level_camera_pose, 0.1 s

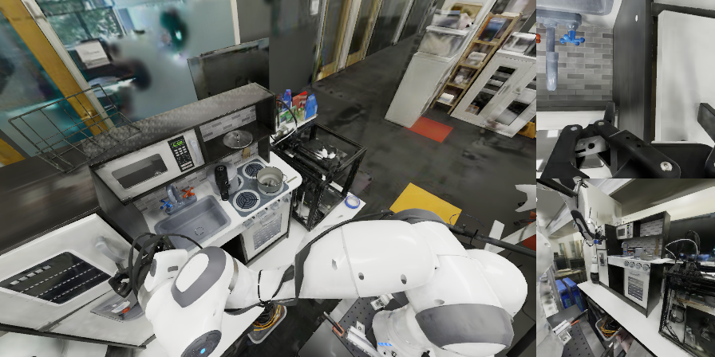R -358 537 231, -73 31 61, -64 0 -77, 88. Camera 987, -1 74 67, 100 1 0
R410634308427531561436500423088

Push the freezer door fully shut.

hold
